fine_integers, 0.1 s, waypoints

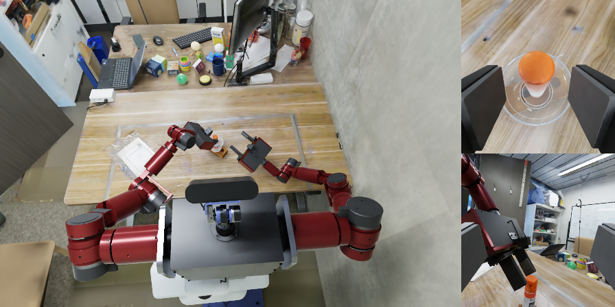R 492 -80 233, 58 72 38, 74 -66 11, 78. L 577 47 142, 34 -54 -77, -85 -53 1, 47. Camera -184 -14 1309, 49 -2 -87, -7 -100 -2
49216,-8012,23339,-12832,-7035,-20336,7779,57666,4707,14211,23481,-12895,8393,4705

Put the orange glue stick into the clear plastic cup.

49217,-8017,23353,-12821,-7061,-20330,7800,57066,5785,15432,23517,-12859,8389,4669
